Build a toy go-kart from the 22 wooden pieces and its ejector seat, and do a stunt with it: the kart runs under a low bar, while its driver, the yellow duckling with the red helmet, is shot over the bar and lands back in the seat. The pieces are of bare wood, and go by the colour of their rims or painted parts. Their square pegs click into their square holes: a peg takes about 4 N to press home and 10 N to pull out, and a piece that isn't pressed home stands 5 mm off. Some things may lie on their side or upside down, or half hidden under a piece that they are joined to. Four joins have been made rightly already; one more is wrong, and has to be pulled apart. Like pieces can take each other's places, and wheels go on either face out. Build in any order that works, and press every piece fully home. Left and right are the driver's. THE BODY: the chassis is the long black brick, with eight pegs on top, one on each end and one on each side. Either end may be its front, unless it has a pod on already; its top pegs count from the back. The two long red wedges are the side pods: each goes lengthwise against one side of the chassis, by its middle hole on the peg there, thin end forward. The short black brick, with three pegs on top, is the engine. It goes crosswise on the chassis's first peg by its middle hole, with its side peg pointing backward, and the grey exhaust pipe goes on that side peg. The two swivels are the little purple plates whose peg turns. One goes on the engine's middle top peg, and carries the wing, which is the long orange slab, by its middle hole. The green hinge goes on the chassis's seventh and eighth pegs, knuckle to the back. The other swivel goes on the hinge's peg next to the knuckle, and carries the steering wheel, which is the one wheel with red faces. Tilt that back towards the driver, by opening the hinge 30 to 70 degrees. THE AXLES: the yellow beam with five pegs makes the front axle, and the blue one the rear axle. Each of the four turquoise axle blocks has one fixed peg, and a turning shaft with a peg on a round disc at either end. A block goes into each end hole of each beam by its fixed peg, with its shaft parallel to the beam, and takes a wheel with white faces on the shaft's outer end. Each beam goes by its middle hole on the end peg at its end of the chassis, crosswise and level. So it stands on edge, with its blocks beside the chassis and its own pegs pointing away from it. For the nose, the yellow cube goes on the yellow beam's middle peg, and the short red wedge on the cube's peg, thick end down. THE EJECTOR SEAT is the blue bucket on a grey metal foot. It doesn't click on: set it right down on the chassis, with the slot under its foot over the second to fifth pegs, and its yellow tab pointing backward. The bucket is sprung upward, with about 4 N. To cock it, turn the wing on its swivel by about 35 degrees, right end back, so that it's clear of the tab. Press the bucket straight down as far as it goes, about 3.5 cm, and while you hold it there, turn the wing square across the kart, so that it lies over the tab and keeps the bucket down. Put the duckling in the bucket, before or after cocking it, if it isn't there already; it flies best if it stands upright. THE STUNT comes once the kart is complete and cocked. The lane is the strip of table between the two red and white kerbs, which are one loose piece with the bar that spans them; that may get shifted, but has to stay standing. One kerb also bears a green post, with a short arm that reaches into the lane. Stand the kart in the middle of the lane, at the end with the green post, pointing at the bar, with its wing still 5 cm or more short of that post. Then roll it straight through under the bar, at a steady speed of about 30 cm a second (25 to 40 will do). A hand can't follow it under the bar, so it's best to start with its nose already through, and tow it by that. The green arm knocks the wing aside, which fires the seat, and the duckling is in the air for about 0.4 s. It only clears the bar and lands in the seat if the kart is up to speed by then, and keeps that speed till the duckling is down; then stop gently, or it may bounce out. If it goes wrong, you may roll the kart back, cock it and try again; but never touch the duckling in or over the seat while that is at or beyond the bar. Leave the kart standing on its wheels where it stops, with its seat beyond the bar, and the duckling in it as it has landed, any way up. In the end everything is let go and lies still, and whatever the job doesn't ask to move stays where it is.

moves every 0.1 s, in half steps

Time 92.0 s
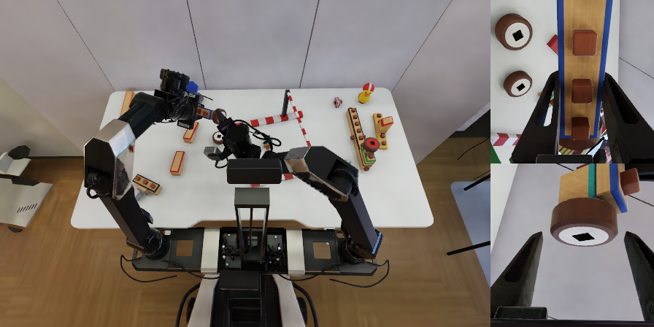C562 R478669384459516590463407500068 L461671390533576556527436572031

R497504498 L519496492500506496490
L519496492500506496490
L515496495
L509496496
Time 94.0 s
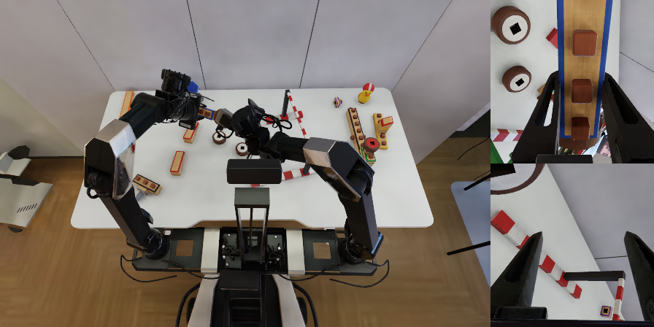C562 R496668390485537591551424540068 L463671390535576555527436571031

R524522545479554559500
R525524543483556560500
R527532537490556559500
R531536535496558558500
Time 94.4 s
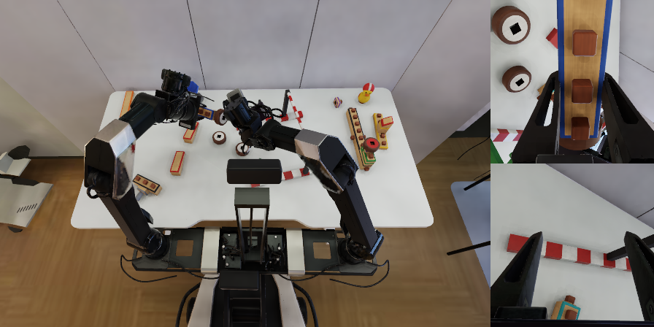C562 R502674398503544590590461517068 L463671390535576555527436571031

R530546527500560558505
R530552525503560558505
R524564514507558555500
R519572507509558555500
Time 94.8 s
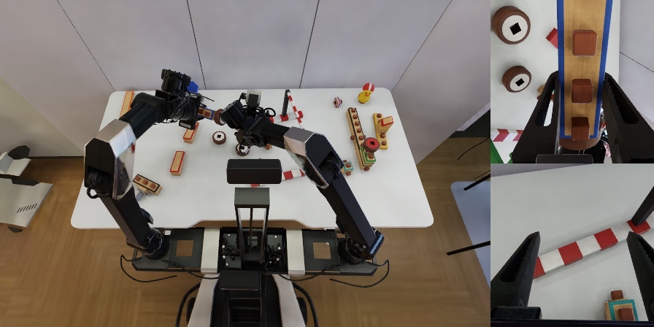C562 R507685401521547586596504474072 L463671390535576555527436571031

R493586477508546542500
R471594450504534528500
R438576412495504501500
R423552391489480479500
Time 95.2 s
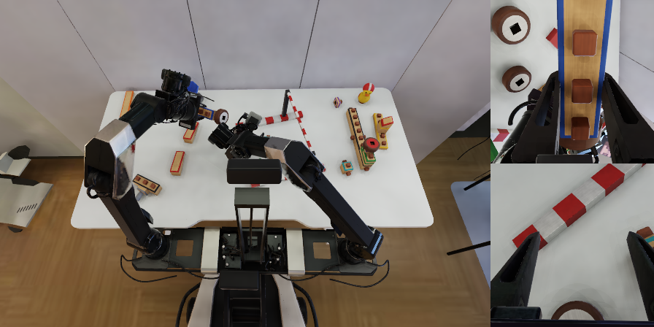C562 R502701390529550582589516458072 L463671390535576555527436571031

R427524384489472475500
R438516386492472474500
R462516424493480480500
R477520456497486486500
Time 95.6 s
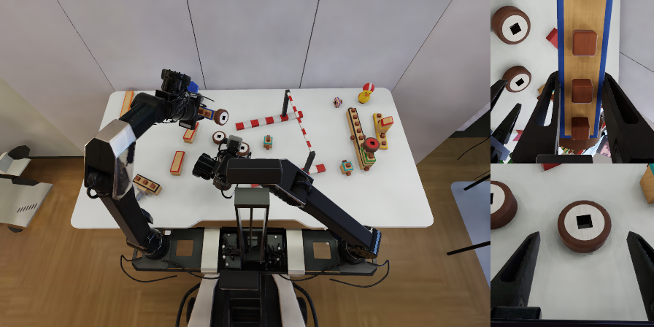C562 R491705372523550583596502473072 L463671390535576555527436571031

R497514486500494493500
R502506497
hold
R500496500
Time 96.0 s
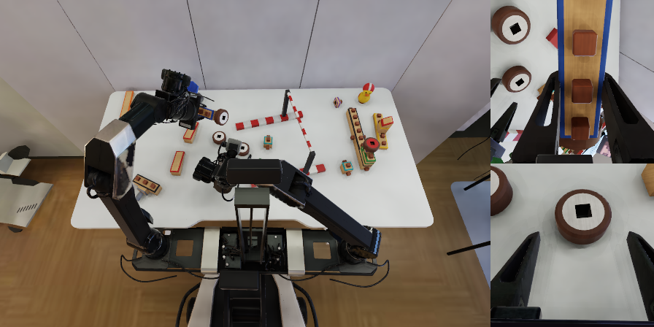C562 R491707371523550583597499474072 L463671390535576555527436571031

R500496500
R498496499
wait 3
R503504514499512502500
R507508527499522502500
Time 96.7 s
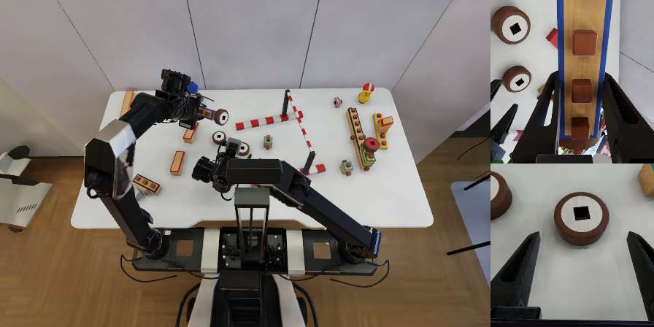C562 R491706372526550582595500470072 L463671390535576555527436571031

R506512534500522500500
R509514528499516497500
R506512522500508500500
R504510516
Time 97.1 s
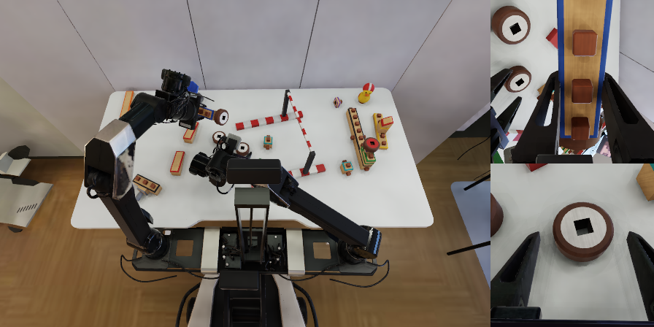C562 R492708376533550580592499462072 L463671390535576555527436571031

R509508517
R511510516
R510508515
R509508512
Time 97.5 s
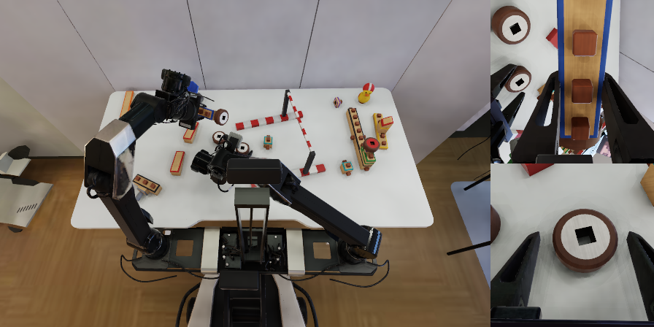C562 R493709378534550580592500462072 L463671390535576555527436571031

R507506511
R507504509497500501460
R505504508497500501460
R504502505499502502460
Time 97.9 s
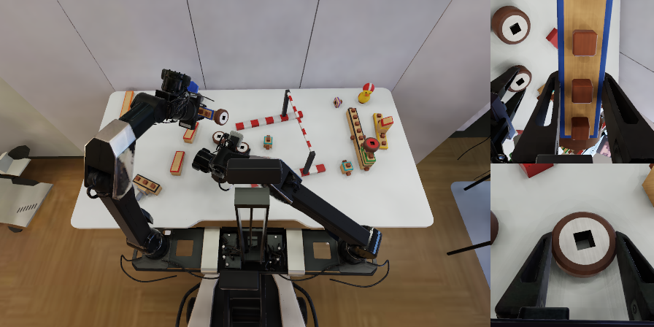C562 R494710379533551580592499462051 L463671390535576555527436571031

R503502502500502500460
R503502502500500500460
R502504504500500500460
R503502502
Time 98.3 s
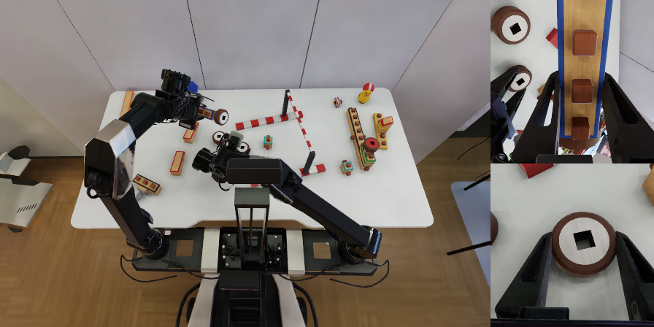C562 R494710379533550580592500462051 L463671390535576555527436571031

hold
hold
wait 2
L510490492505502499490
L516480484512504496490
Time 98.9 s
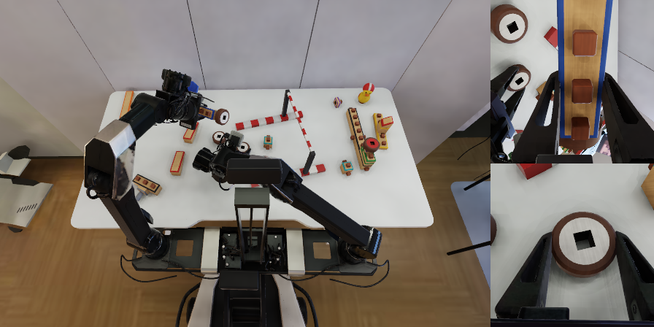C562 R494710380533550580592499462051 L464671390536575556527435571031

L535452465524508487490
L546432451533510480490
L555416435539514477490
L554410430540516472490
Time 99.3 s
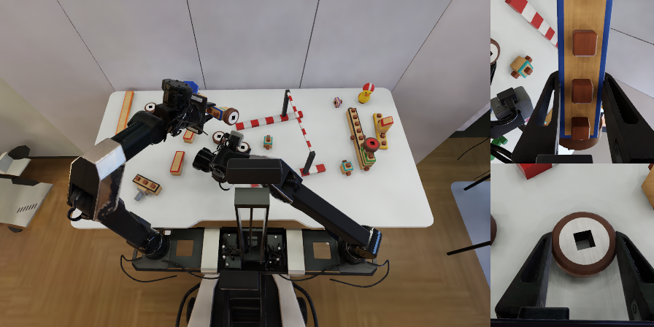C562 R494710380533550580592500462051 L474658381549555567522417552031

L552410424537518469490
L550412425537516466490
L544418426534516467490
L540422426529516466490
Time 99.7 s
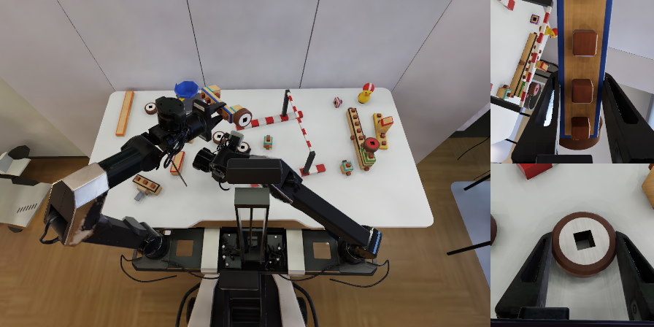C562 R494710380533550580592500462051 L484642368566526571506405529031

L526444445520512475490
L516462461512508484490
R507488511502502504490 L506486482506502494490
R515476521504504505490 L501494491
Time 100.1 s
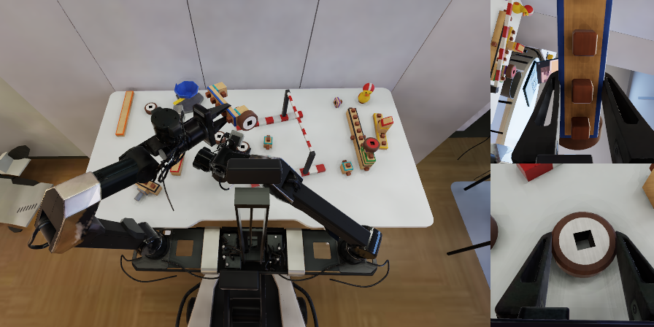C562 R494709381533550580592501461051 L487636362571514569498402522031

R526458562514512520490
R528448598523518532490
R527442602508498533490
R521442589494474529490
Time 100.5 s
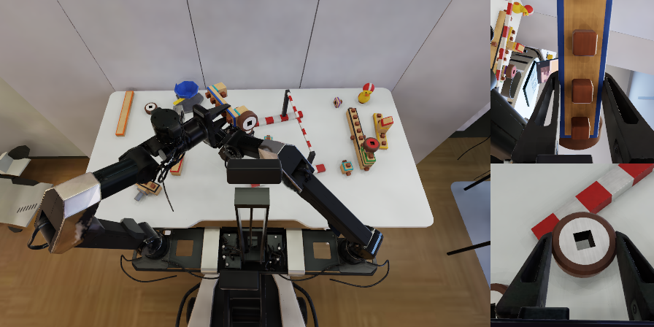C562 R497701397524552582591519462051 L487636362571514569498402522031

R504422579496446526490
R487414581501430522490
R480412569516424512490
R473406561529422506490
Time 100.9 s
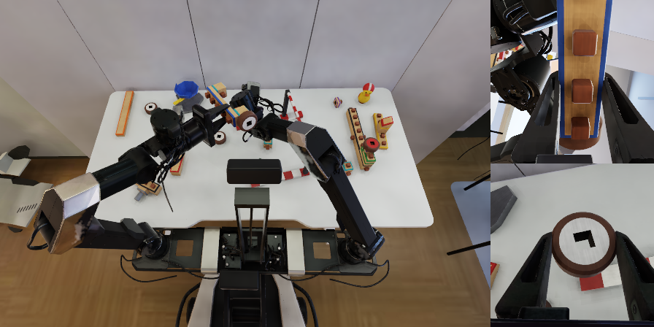C562 R492685412473549583595530513051 L487636361571514569498402522031

R469406540542426500490
R468400530553432497490
R468404514561440495490
R470408508566446495490
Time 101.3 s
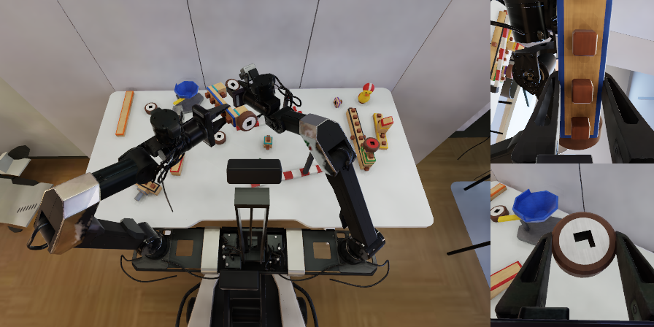C562 R485668416438524575578514560051 L487636361571514569498402522031

R472420493571450491490
R473426486575456491490
R474438477577462492490
R475448471580466492490
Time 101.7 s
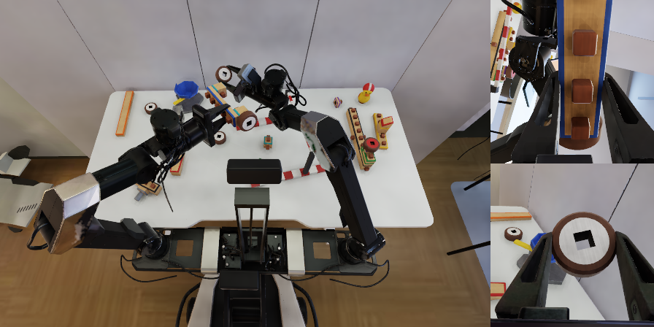C562 R479652413416494554553471579051 L487636361571514569498402522031

R478460463583472494490
R481466458585476495490
R476484451585478495490
R475494448586480496490
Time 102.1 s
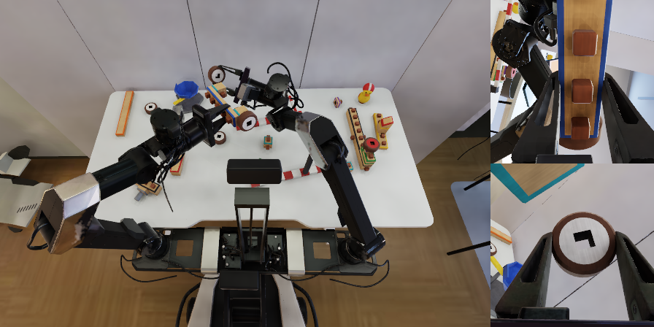C562 R474644402407472522535421550051 L487636361571514569498402522031

R476522451563482489490
R473542456537484480490
R488528462514492485490
R502506466498496492490
